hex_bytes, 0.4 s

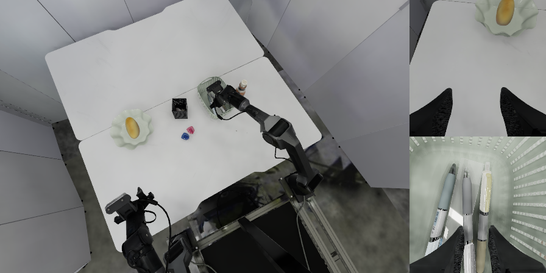R 100 892 426, -6 95 31, 81 -13 56, 24. L -255 703 -54, -38 76 53, 81 0 59, 50. Camera 924, 2 97 24, 100 -2 0

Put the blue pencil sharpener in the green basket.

7E48ED4B882A8E7847BC9825BA6A3D64D6BFB286C6
